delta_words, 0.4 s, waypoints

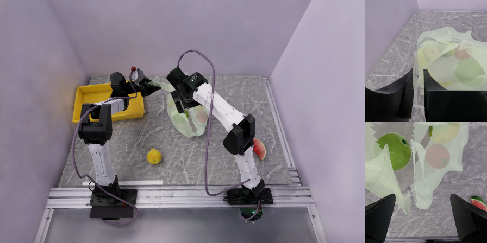R 52 759 550, 8 88 48, 92 -25 30, 82. L -117 753 670, 96 -4 27, 27 9 -96, 13. Camera 952, 1 85 52, 100 -1 0

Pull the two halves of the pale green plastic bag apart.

R left 3 down 19 away 12 tipnear 1 cw 1 tipright 1 close 1 L left 8 down 30 near 2 tipnear 5 cw 1 tipright 1 close 7
